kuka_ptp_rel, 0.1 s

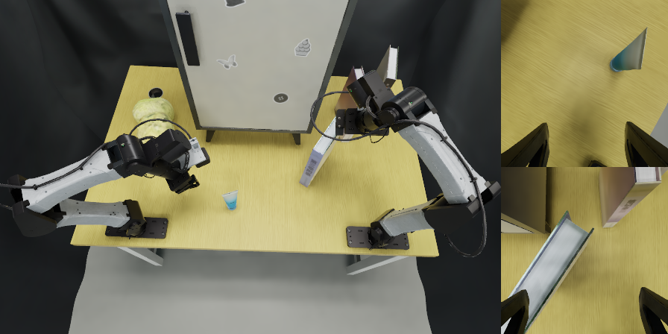R joints 38 81 98 -85 15 33, 250 -260 295, 46 2 -89, 3 -100 0, 91. L joints -61 59 62 -67 -1 -2, 115 200 203, 22 -38 -90, -86 -51 1, 60. Camera -232 18 997, 43 1 -90, 4 -100 1

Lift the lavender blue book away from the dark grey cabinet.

R: PTP_REL {A1 4.21, A2 2.86, A3 1.71, A4 -1.62, A5 2.22, A6 6.87}
R: GRIP(89.7)
L: PTP_REL {A1 -3.27, A2 1.55, A3 -1.76, A4 3.73, A5 -0.41, A6 -0.44}
L: GRIP(59.9)
